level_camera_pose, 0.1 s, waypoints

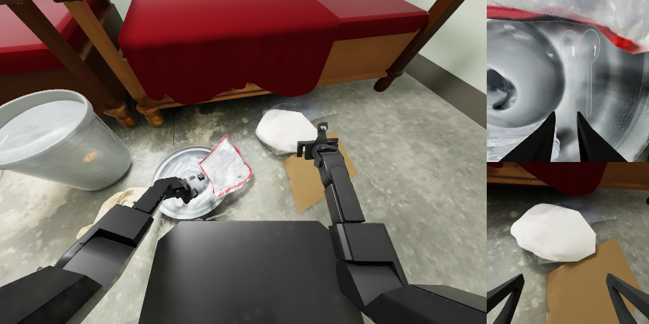R 287 520 385, 7 54 84, 99 -14 1, 99. L -240 747 236, 16 98 14, 65 0 -76, 25. Base. Camera 815, 0 87 49, 100 -1 0
R572630346507554584599486501099 L440687309516598514565500424025 B500500500

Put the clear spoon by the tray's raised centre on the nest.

L441687309516598514566500425025
